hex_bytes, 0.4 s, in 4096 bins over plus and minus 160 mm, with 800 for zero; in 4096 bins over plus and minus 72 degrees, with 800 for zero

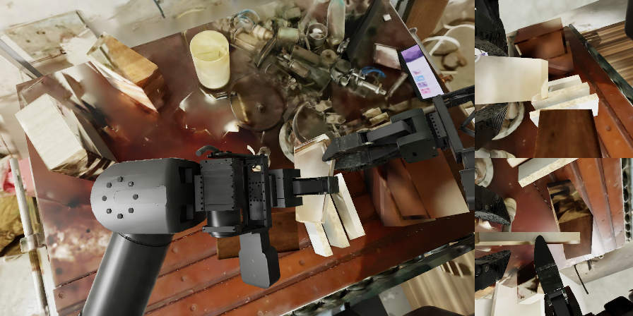R 175 496 123, -78 62 -13, -63 -75 19, 39. L 145 514 77, 65 74 14, -76 65 6, 66. Camera 765, 0 97 25, 100 0 0

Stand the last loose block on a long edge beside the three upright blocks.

7F88078108018057F7FFF800800800800800800A8D
